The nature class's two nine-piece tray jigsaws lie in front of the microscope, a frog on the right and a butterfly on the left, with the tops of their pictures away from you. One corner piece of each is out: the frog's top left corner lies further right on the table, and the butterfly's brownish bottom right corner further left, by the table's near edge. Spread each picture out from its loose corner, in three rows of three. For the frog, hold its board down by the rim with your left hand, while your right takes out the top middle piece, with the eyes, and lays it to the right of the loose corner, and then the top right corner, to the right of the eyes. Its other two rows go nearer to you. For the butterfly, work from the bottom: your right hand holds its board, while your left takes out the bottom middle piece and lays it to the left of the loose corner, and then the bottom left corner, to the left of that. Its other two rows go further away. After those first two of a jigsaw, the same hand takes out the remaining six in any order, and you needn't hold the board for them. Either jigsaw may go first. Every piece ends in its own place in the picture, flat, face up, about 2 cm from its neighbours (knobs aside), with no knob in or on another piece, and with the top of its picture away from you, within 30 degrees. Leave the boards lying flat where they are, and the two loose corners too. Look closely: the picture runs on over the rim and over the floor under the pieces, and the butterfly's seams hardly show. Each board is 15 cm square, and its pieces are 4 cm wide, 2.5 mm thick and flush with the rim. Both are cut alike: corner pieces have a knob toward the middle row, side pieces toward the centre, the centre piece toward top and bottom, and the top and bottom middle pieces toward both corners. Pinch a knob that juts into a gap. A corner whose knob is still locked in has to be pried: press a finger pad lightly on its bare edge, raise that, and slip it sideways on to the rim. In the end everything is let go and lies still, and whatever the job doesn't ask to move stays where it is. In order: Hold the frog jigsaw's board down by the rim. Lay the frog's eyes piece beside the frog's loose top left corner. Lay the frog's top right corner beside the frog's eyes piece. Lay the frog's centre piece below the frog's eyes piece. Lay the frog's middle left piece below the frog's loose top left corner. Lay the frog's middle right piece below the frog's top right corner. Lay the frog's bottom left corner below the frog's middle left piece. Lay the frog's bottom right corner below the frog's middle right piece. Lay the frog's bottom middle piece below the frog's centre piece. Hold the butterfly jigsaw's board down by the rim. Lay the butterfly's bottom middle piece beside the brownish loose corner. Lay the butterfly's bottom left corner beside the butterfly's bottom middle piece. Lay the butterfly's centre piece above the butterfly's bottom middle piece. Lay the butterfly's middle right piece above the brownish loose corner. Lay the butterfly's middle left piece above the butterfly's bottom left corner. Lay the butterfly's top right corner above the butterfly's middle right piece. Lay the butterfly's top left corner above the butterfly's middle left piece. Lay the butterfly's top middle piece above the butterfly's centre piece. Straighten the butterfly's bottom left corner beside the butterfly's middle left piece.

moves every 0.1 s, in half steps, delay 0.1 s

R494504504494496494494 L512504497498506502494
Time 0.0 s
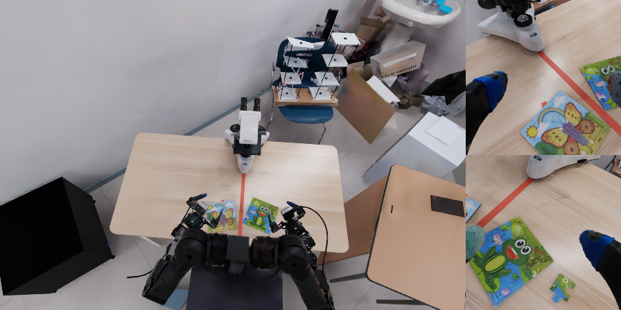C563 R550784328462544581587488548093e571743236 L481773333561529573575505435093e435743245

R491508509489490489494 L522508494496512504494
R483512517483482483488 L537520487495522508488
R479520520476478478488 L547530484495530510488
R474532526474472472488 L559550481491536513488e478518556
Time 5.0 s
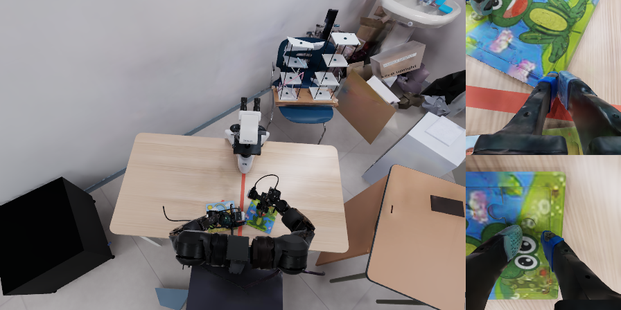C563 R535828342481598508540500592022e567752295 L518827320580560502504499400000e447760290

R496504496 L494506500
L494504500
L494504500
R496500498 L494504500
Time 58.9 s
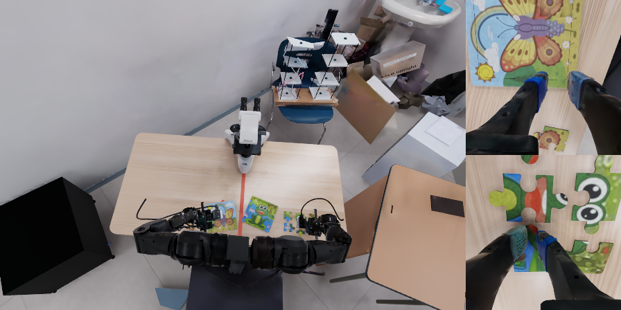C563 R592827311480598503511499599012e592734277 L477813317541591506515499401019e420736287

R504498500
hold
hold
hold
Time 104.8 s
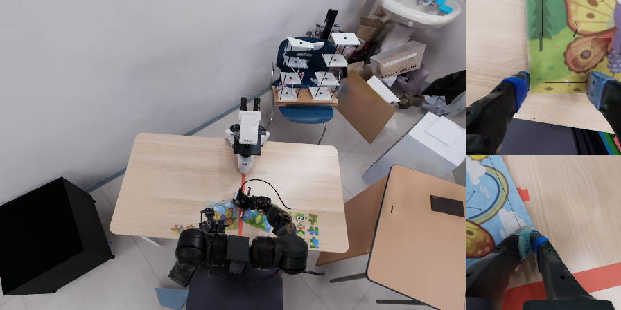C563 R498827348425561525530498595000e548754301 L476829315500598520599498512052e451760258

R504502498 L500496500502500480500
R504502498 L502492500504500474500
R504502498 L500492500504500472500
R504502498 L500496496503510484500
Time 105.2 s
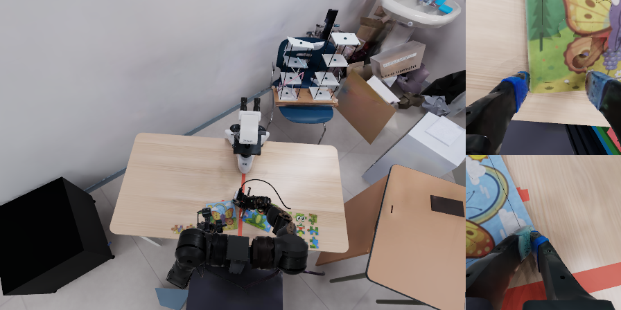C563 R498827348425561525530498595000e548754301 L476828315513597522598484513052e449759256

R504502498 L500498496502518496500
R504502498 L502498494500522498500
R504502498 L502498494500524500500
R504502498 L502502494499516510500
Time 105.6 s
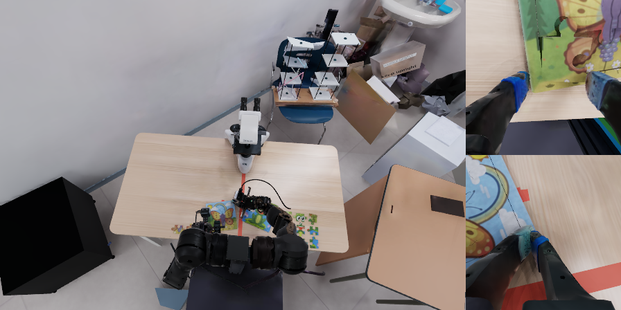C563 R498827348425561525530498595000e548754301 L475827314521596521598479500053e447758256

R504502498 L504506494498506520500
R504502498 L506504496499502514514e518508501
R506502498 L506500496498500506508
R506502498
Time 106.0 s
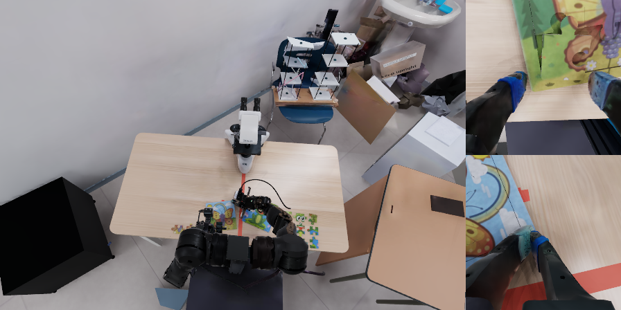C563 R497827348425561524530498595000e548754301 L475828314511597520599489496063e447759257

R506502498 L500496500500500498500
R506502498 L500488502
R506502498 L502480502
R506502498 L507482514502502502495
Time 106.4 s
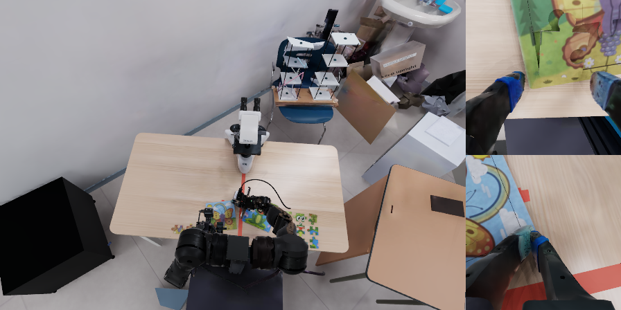C563 R497827348425561524530498596000e548754301 L476827314512597519599488496061e448759257

R506502498 L506488524502502506495
R506502498 L511492535503504508494
R506502498 L511494537503504510494
R506502498 L510496531503504508494
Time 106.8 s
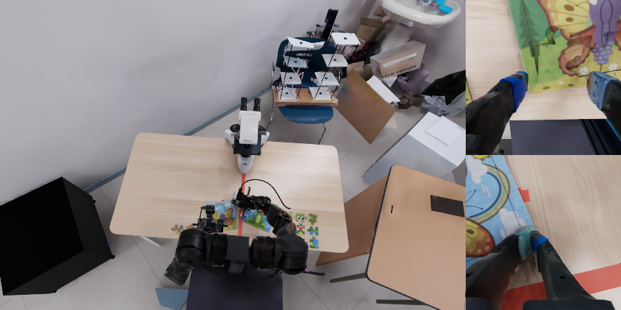C563 R497827348425561524530498596000e548754301 L476825318507598519600494494054e448760260

R506502498 L510498523500504504494
R506502498 L506500520500502504494
R506502498 L506500520502502504494
R506502498 L507502515500502504494
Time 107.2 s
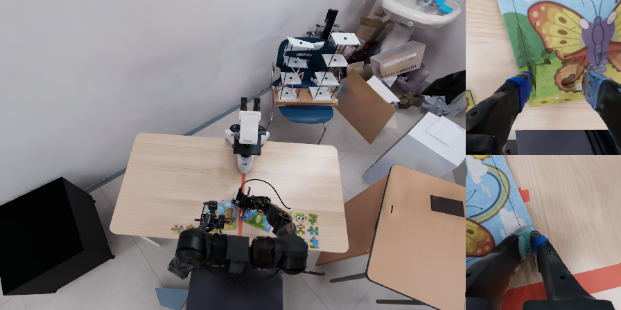C563 R497827348425561524530498596000e548754301 L477825322504598520600498491044e450762265

R506502498 L507502515500502504494
R506502498 L505500512500500504494
R506502498 L502502506500500502494
R506502498 L502504504500500500494
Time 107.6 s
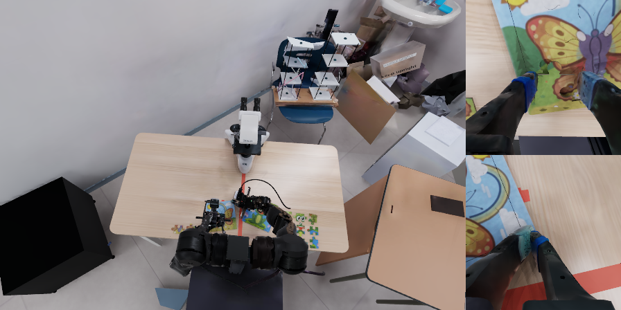C563 R497827348425561524530498596000e548754301 L478826324501598519600500491036e451763267

R506502498 L502502502502500500494
R506502498 L504498504502500498494
R506502498 L504498502500500498494
R506502498 L504498500500500500494
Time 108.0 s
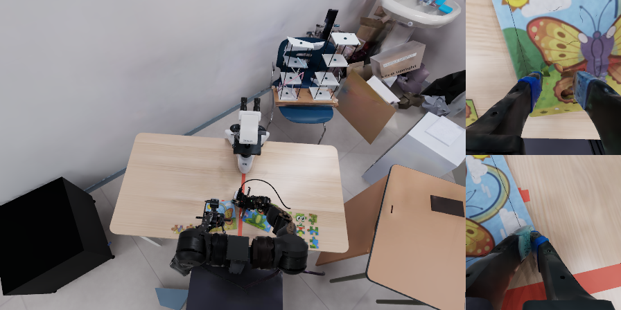C563 R497827348425561524530498596000e548754301 L478826324501598520600501491028e451763268

R506502498 L504498500500500500494
R506502498 L502498502500500500495
R506502498 L500500502
R506502498
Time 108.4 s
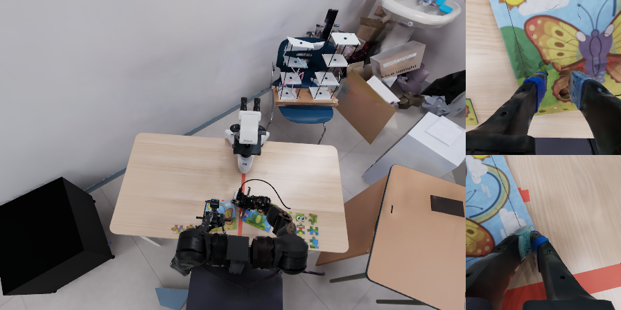C563 R497827348425561524530498596000e548754301 L478826324501598519600500491020e451763268

R506502498
R506502498
R506502498
R506502498 L498502502
R506502498 L494504504500502500500
R506502498 L494508502
R506502498 L496510500
R506502498 L498508498
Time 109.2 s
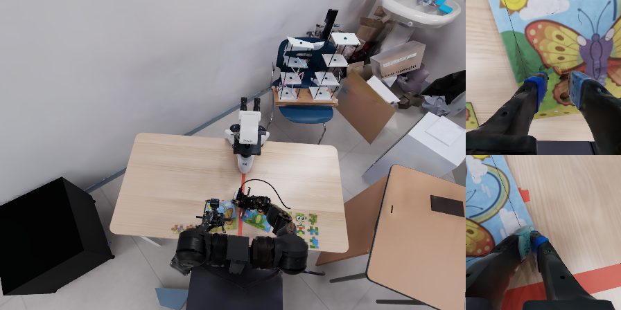C563 R497827348425561524530498596000e548754301 L478827325501598520600501490020e451763268

R506502498 L498508498
R506502498 L500506500
R506502498
R506502498
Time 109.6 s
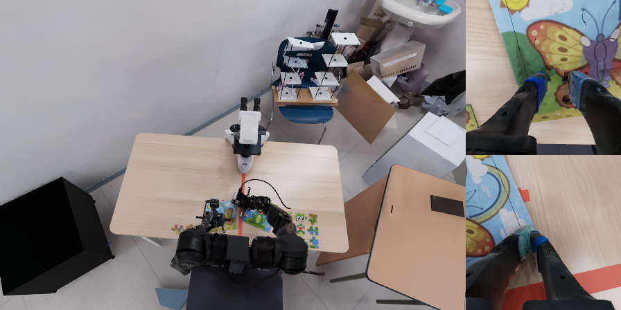C563 R497827348425561524530498596000e548754301 L478828325501598520600501490020e451763268

R506502498 L498502498
R506502498
R506502498 L498502498
R506502498
R506502498
R506502498 L500502498500500500494
R506502498 L500502498500500500494
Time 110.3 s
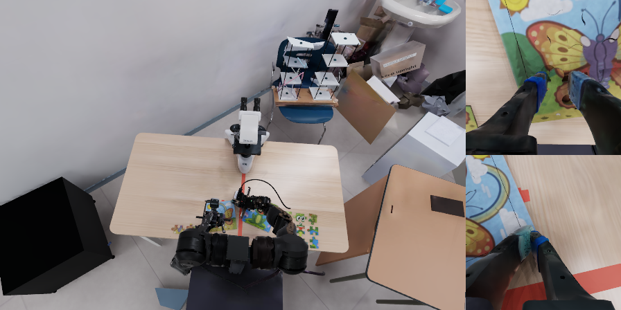C563 R497827348425561524530498596000e548754301 L478828325502598520600500490017e451763268

R506502498 L498502498500500500490
R506502498 L496502498500500500492
R506502498 L498500500500500500493
R506502498 L498500500500500500495
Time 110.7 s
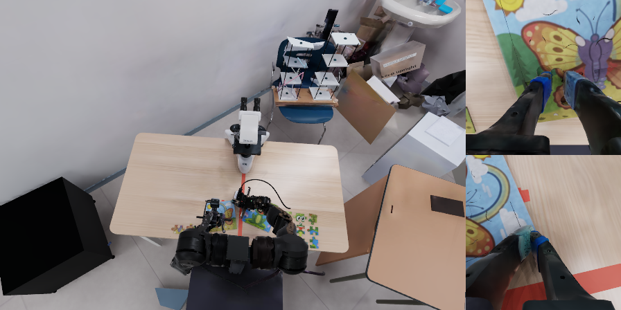C563 R497827348425561524530498596000e548754301 L478828325503598520600499490011e452763268

R506502498 L498500500500500500495
R506502498 L504490506504500498504
R506502498 L511482511506500498500
R506502498 L511478509
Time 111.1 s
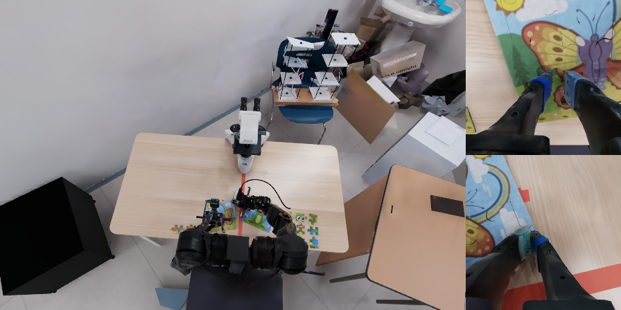C563 R497827348425561524530498596000e548754301 L479827326503598521600499490011e451763268

R506502498 L506478506
R506502498 L486480503
R506502498 L466484501
R506502498 L437490495
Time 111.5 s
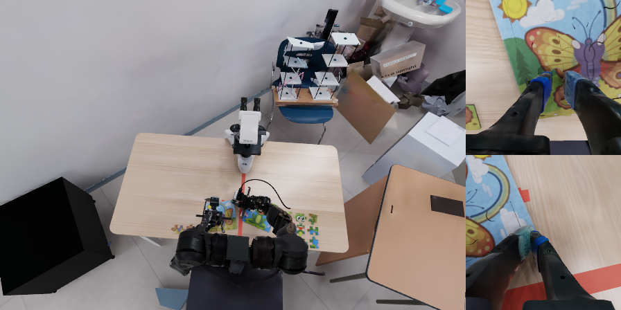C563 R497827348425561524530498596000e548754301 L477824327503597522600499490011e450763267

R506502498 L423492494
R506502498 L399494494
R506502498 L391494492500500502500
R506502498 L379496491
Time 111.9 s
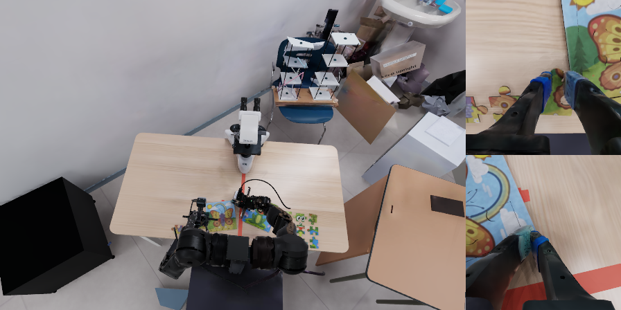C563 R497827348425561524530498596000e548754301 L460823325504597522600498490011e441758264

R506502498 L375500490496500502500
R506502498 L375502488
R506502498 L379504489
R506502498 L395506488
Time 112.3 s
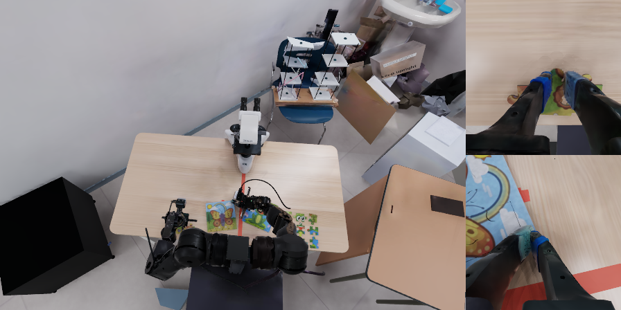C563 R497827348425561524530498596000e548754301 L433823324503598521599499490011e431750263

R506502498 L405506489
R506502498 L431508491
R506502498 L445508494498498502500
R506502498 L476510502
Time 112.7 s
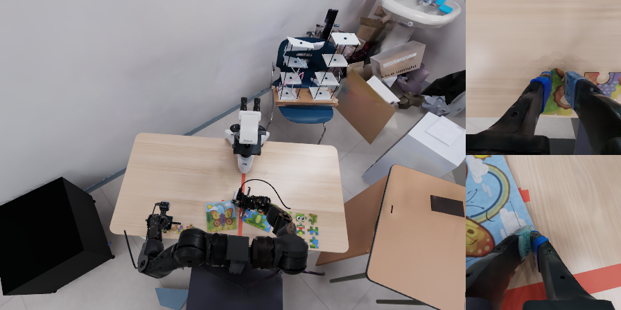C563 R497827348425561524530498596000e548754301 L417826321502598520600500491011e427747265

R506502498 L494510506
R506502498 L506508506
R506502498 L504504504
R506502498 L504502504
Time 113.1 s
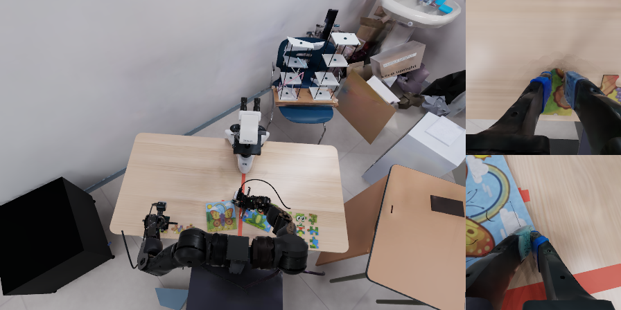C563 R497827348425561524530498596000e548754301 L415827321501598520600501491011e427747266

R506502498 L506502504
R506502498 L506500504
R506502498 L506500504
R506502498 L506498504
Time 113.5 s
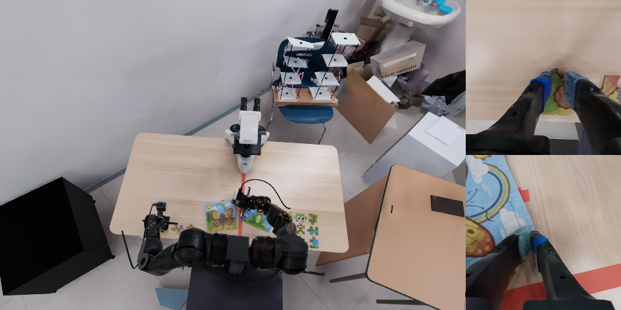C563 R497827348425561524530498596000e548754301 L415827321501598520600501491011e427748266

R506502498 L506498504
R506502498 L506500504
R506502498 L504500504
R506502498 L504498502
R506502500 L500498502
R506502498
R506502498
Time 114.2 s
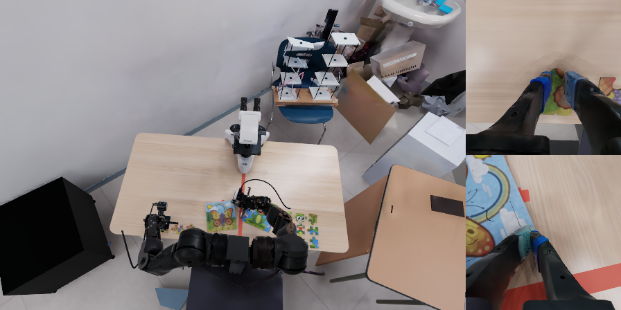C563 R497827348425561524530498595000e548754301 L416827322502598520600500490011e427748266

R506502498
R506502498 L498504500
R506502500 L496508502
R506502500 L498506500500500500514
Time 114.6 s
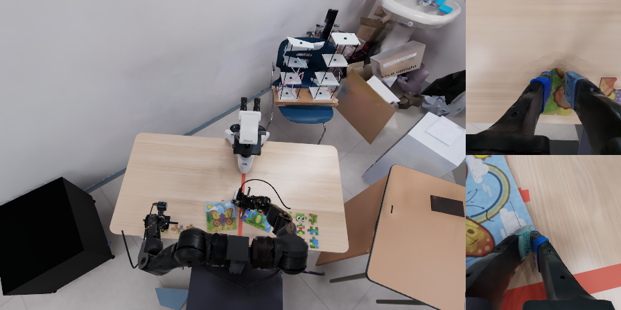C563 R497827348425561524530498596000e548754301 L415827322501598520600501491011e427748267

R506502498 L500502500500500500509
R502498500 L502490500
R500494500 L502476500
R500482500 L522474500
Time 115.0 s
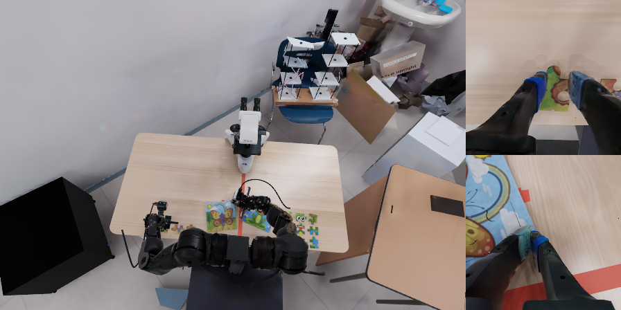C563 R497827348425562524529498596000e549754301 L416827322502598520600500490020e427748267

R502470500 L536478499500498500500
R518464495498512504521 L570486501500496498500
R525458492498524504521 L591490503500494500500
R544448479496540500513 L619492503500494498500
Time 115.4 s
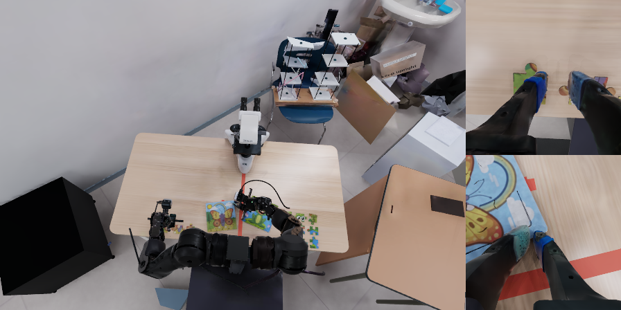C563 R502825344432568526536501593019e560755293 L427822323500598520600501494020e430749263

R558438471492552501500 L629492502502494498500
R573430460490562497500e576492388 L641494505502494496500
R583428454489566493500e562482389 L645494509502492496500
R583430452490570495500 L645496511504492496500
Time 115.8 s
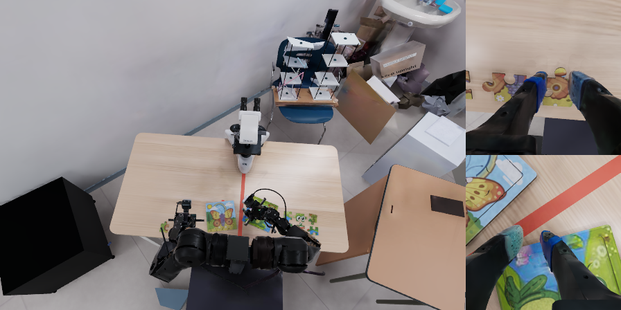C563 R516819336451577541567503574020e573755278 L449822322498598519600502500020e437755262

R589438455491570493500 L641498509504494496500
R579450460491562493500 L623502507502494496500
R571458464493556492500 L609504506502494498500
R552468478498542496500 L581512504e575522506
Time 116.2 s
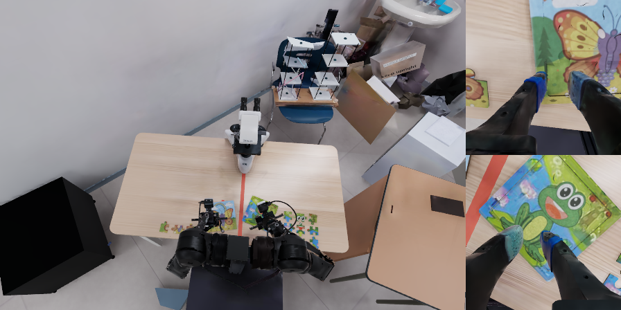C563 R535811324482585549594501534020e580750262 L475822324498598521600501505020e450762265

R539476487500530498500 L564516501498498498500e568514501
R520480502504516500500e492500475 L530518498
R507484512506506502500e486506479 L508518499
R491484517506502506500 L496514500
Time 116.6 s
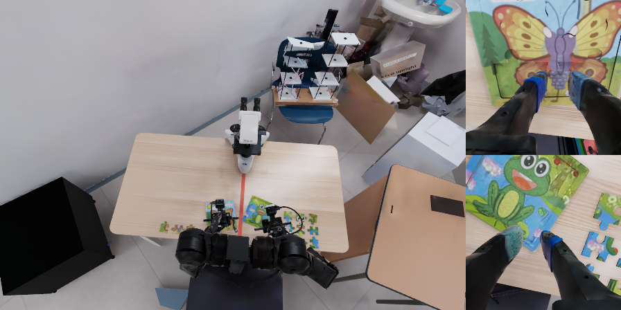C563 R544809319495588547599497516020e581747257 L486826324499598520600500507020e461765266

R485484517509500507500 L498510500
R486482521511502507500 L500504502
R487484519508502505500e489508493
R491488515506500504500e490508495
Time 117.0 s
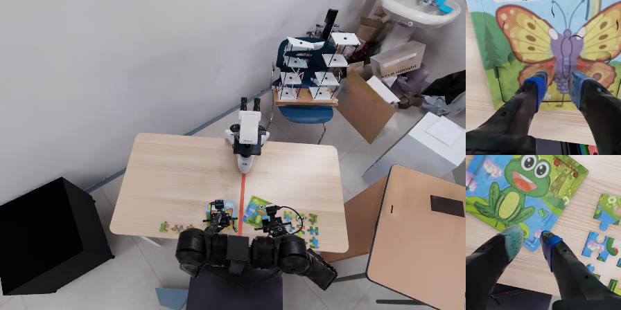C563 R543809320494588548599498516020e580748256 L485827324498598520600501507020e461765266

R494494506
R498498502
hold
hold
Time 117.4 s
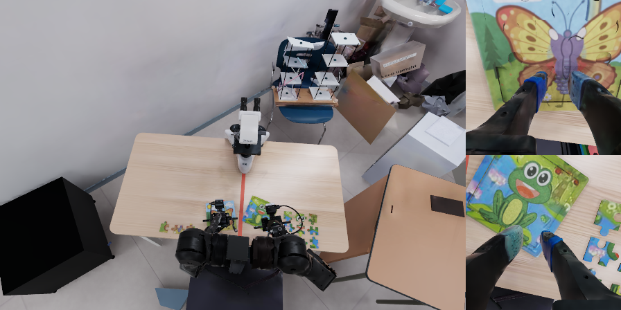C563 R542808321493587549599499516020e579748255 L485827324498598520600501507020e461765266

hold
hold
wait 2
L502506498
L504510496500498500500
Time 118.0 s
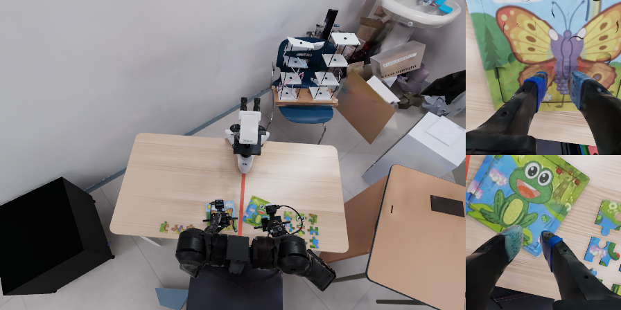C563 R542808321493587549599499516020e579748255 L485827324498598520600501507020e461765266

L504510496
L504510496
L502506498
L500504496
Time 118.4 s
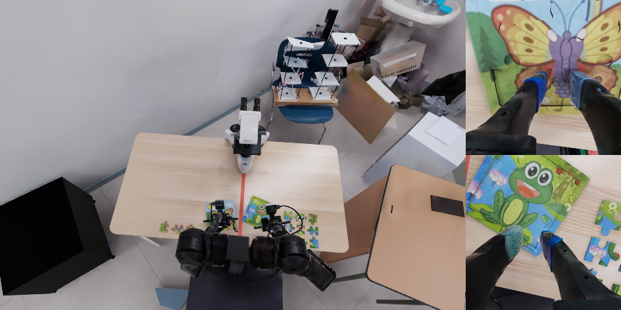C563 R542808321493587549599499516020e579748255 L486828324498598521600500508020e461765266

L500504494
L500504496
L500502496
L500504494
L500502496
L500502496
L500502496498500500494
L500502496500500500494
L498502496500500500490
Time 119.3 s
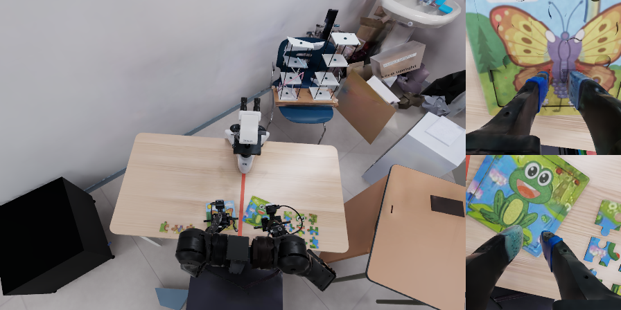C563 R542808321493587549599499516020e579748255 L486828324499598521600500508015e462765266

L498502498500500500492
L500502498498500500493
L500502498498500500495
L498502498500500500495
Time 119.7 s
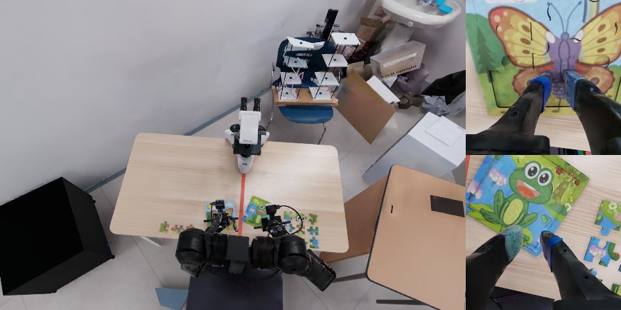C563 R542808321493587549599499516020e579748255 L486828324499598521600500508011e462765266

L500496502500500500504
L502490504502500500500
L504486504
L504484506
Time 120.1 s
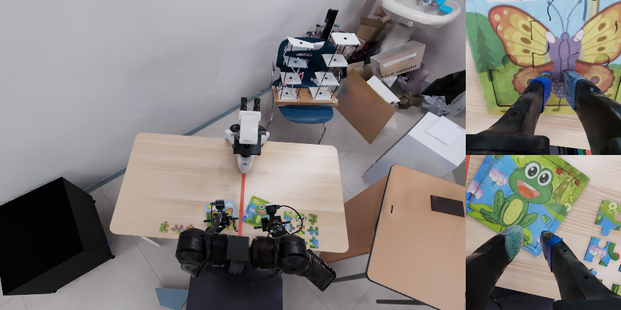C563 R542808321493587549599499516020e579748255 L486828324499598520600500508011e462765266

L504482506
L504482506
L482482505
L462482503502504498500
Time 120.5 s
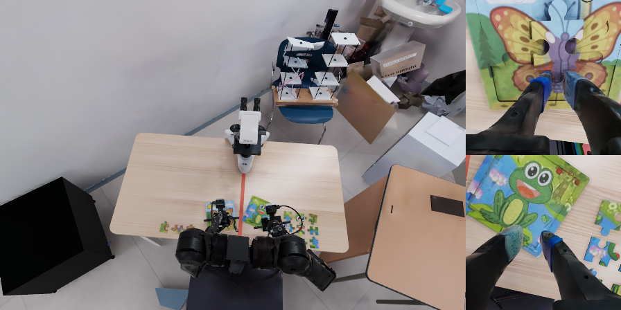C563 R542808321493587549599499516020e579748255 L487825324499598520600499508011e461765266

L430486501502506500500e464490481
L414488503502508500500e456486477
L394492500502508500500
L382492501502510502500
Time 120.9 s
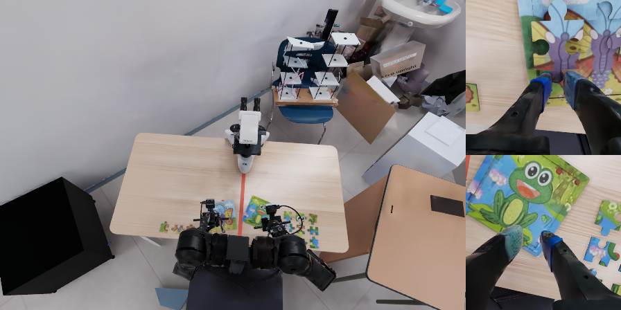C563 R542808321493587549599499516020e579748255 L472824323501598520600498503011e453762263

L374494500502510504500
L376498500502512504500
L385504497500510504500
L397504496498508502500
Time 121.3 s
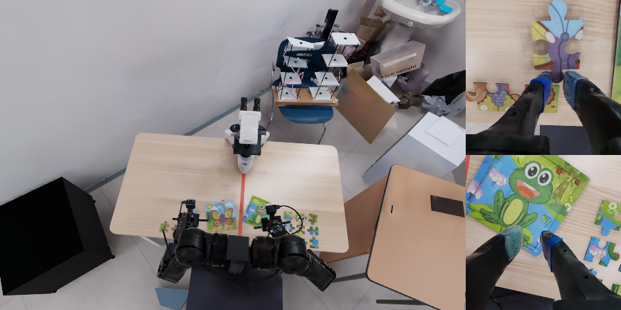C563 R542808321493587549599499516020e579748255 L448823323502598521600499495011e440757261

L424508498
L438512499500504502500
L472512500
L494512502
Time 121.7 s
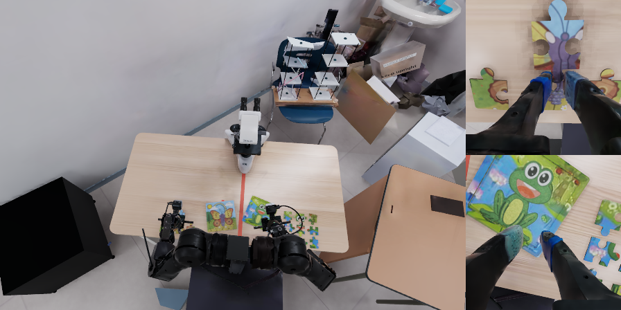C563 R542808321493587549599499516020e579748255 L433826322502598519600500491011e435753262

L502508506
L505504508
L505500508
L505498508
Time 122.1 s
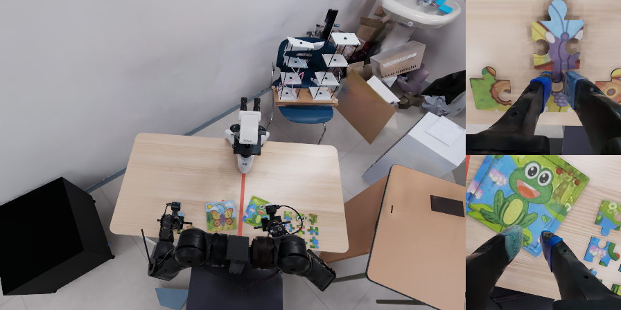C563 R542808321493587549599499516020e579748255 L432827321501598519600500491011e435753262

L503498508
L503498508
L502498504
hold
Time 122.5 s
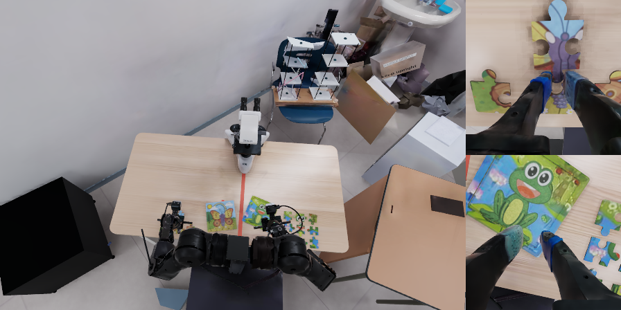C563 R542808321493587549599499516020e579748255 L432827322502598519600500491011e435753263

hold
L500500504
L501502508
L501504508
L500506502
L502504498500500500514
